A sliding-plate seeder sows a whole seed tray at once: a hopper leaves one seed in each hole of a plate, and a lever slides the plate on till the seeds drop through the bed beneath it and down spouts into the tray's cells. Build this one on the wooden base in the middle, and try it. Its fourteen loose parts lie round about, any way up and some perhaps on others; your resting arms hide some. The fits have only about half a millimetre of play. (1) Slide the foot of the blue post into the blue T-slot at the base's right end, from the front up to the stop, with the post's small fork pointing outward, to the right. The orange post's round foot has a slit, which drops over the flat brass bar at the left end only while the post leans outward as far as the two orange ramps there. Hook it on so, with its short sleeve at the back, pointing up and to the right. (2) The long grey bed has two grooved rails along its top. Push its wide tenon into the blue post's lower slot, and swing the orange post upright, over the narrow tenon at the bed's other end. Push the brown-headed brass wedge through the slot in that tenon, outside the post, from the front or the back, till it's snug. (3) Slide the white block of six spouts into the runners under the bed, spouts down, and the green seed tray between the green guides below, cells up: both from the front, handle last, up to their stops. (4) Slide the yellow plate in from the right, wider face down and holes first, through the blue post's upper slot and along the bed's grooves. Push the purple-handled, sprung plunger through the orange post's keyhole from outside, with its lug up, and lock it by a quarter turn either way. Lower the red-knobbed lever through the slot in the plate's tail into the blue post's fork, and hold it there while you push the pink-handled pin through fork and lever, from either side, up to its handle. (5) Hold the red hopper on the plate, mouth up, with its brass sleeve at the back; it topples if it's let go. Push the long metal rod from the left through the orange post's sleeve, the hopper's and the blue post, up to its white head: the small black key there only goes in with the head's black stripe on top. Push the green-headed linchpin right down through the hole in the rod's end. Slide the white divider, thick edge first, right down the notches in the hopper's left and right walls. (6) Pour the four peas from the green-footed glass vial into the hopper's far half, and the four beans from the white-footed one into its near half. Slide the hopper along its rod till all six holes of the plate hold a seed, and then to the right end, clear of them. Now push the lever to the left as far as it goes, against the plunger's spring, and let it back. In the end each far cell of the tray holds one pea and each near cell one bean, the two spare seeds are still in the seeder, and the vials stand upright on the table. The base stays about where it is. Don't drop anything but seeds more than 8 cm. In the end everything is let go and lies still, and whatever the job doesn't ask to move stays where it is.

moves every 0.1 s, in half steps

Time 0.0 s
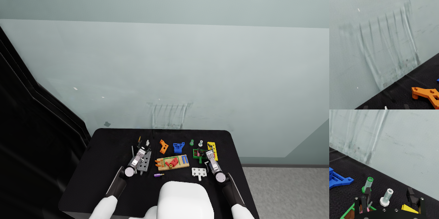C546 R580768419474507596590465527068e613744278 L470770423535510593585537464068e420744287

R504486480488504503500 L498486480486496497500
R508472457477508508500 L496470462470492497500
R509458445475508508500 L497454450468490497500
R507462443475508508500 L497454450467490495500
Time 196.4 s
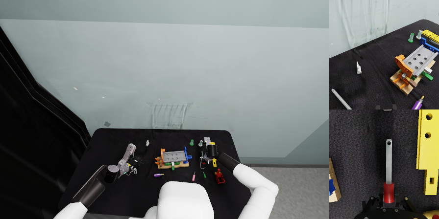C546 R580791398501597525600500493018e621700319 L464757382546561564582500442023e391709271

R485510489e498522496
R489508493e497522494
R491512495
R496514496
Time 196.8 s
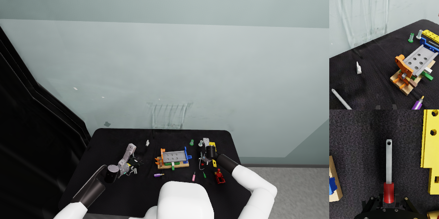C546 R579793397501597525600501494018e621703318 L464757382546561564582500442023e391709271

R498512498
R498506498
hold
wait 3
R500508498
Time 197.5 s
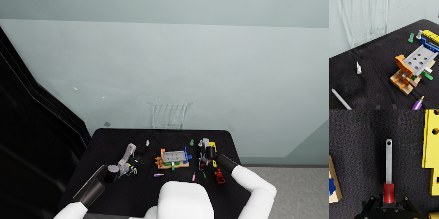C546 R578794397501597525600501494018e621704318 L464757382546561564582500442023e391709271

R500514498
R500514498
R500512500
R500512500498500500490
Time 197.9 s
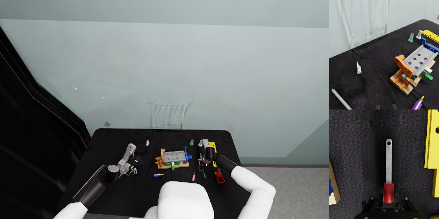C546 R578797397501597524600501494018e620705319 L464757382546561564582500442023e391709271

R500508500
Re498512496
Re500512496
hold
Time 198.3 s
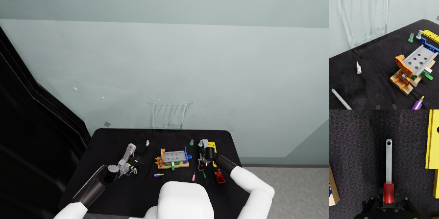C546 R578797397501597524600501494018e620707318 L464757382546561564582500442023e391709271

hold
R502500500500500500514
R502500500500500500509
R500500500500500500508
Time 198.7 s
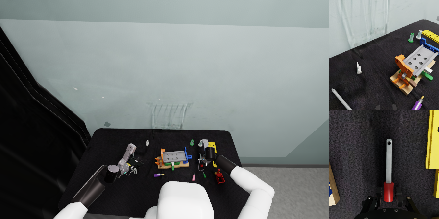C546 R578797397501597524600501494026e620706318 L464757382546561564582500442023e391709271

hold
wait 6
R501480494
R501458490
R530440499498500500506
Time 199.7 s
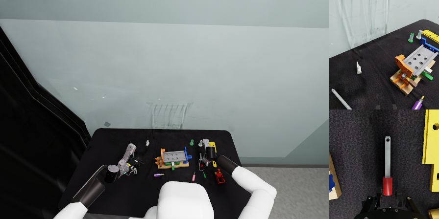C546 R579793395501597522600501494027e622705317 L464757382546561564582500442023e391709271

R559434509496500500506
R578452519496502498507e521484486
R576472523498502498500e509494491
R566488518496502498500
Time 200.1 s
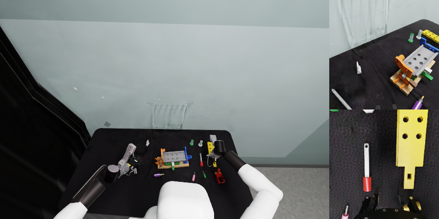C546 R592785398501598519600500494034e625702315 L464757382546561564582500442023e391709271

R541492508
R531494511
R529500511498500500500
R537502511
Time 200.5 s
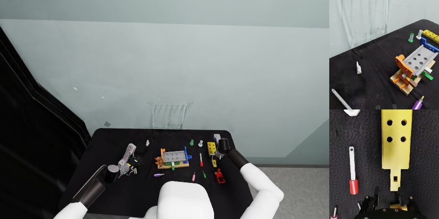C546 R600785399502598517600499494035e625701315 L464757382546561564582500442023e391709271

R525500512
R519500508498500500500
R509498505e497482508
R503502506e499482508
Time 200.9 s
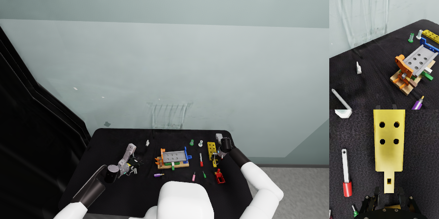C546 R603786400502599516600499493035e624700316 L464757382546561564582500442023e391709271

R503508506
R504512504
R500514502
R502516500
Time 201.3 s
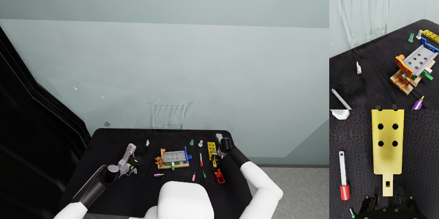C546 R604788401502599517600499494035e624699317 L464757382546561564582500442023e391709271

R500512500
R500506500e500490504
Re500490502
R500496502
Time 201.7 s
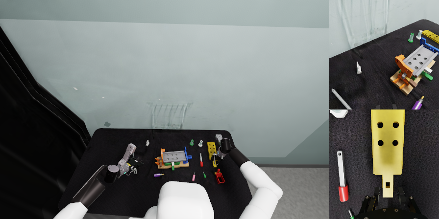C546 R604789401502599516600499493035e623699318 L464757382546561564582500442023e391709271

R498496502
R498498502
hold
hold
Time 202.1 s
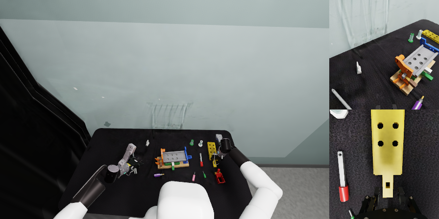C546 R604789401502599516600499493035e623699318 L464757382546561564582500442023e391709271

hold
R498516502
R498528504500498502500
R500534502
R504528500
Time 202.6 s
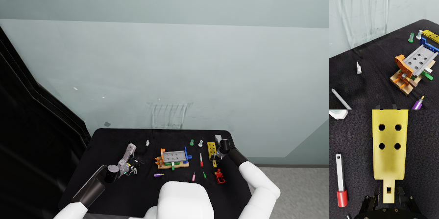C546 R603793402501599517600500495035e622700319 L464757382546561564582500442023e391709271

R502524500
R502520500e493494509
R502520500e493490509
R506508501
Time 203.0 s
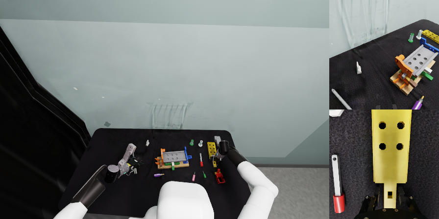C546 R603797402501599516600500494035e620700320 L464757382546561564582500442023e391709271

R506508503
R504512504
R502512502
R502508498500500500466
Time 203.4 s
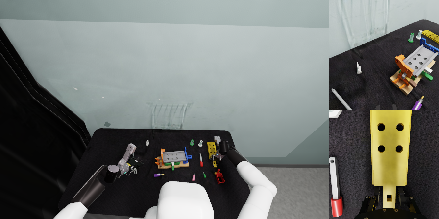C546 R603798403501599517600500495029e619701321 L464757382546561564582500442023e391709271

R502504498500500500466
R502504496500502500477
R502504496500502500477
R502504496500500500477e498492502
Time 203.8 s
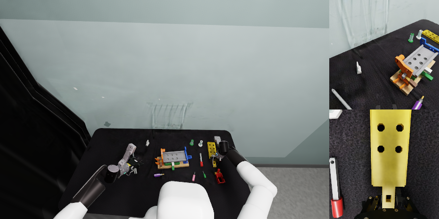C546 R603798403501598517600500494024e620701321 L464757382546561564582500442023e391709271

R502504498e498492504
R504504498
R502504498
R502504496
R502504496
R502504498
R502504498
R502502498
R502502498
R502504498
R502504498
R502502498
R502502498
R502476498 L519510506500504500494
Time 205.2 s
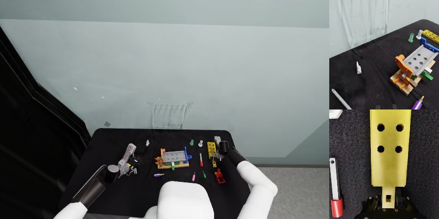C546 R604798403501599517600500494024e620699321 L465757382546562564581500442022e392710272

R500450500 L538520515502508500494
R497448508510498501490 L552524523502510498490
R496458516522494502490 L563526526502512496493
R497474508524492502490 L563526526504512498500
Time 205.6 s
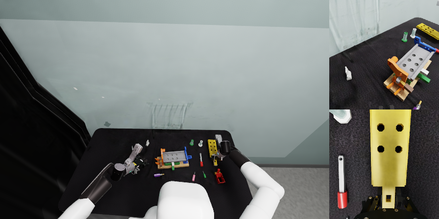C546 R604791404501597525600499497024e625696317 L475763386551561561577501436012e396718279

R495478507524490502490 L563526526504512498495
R494482505522488504490 L565528526502512496500
R494484503520488504490 L563526524502510496500
R498482504524484502490 L563528524502510498494
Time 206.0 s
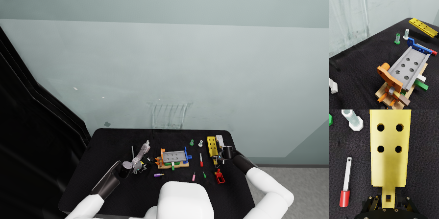C546 R603788405498592538600501504024e630695310 L485768390555559559572501431006e401727286

R494482505526478502490 L565530524502512498494
R498488500516484500490 L546518518502508498500
R498488500514482499490 L533512513502506498500
R495482507520472500490 L531512513502506500500
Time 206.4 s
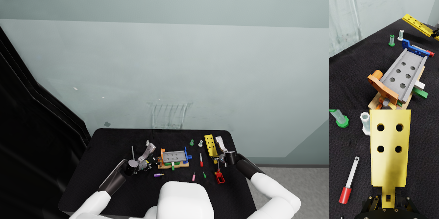C546 R602786406490585552598498522024e635694304 L495773394559558556568502426000e407732292

R496480504520468500490 L523510508
R501482506518468498490 L510502503
R497480508518466496490
R501480510516466495490
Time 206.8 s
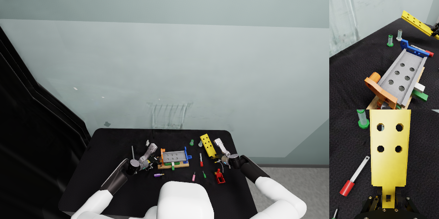C546 R600784406477579557589493546024e637693301 L497774394560558555567502426000e409733293

R503480510512466495490
R503478510510466495490
R503478512507466493490
R501480512505464491490
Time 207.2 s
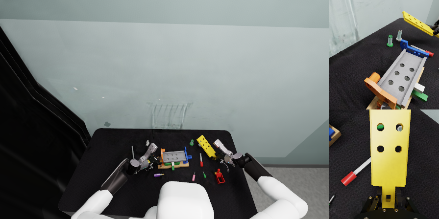C546 R600782406466578553573487567024e636691302 L497774394560558555567502425000e409733293

R497478514503464492490
R497478514503464490490
R497478514501464488490
R497480514499466488490
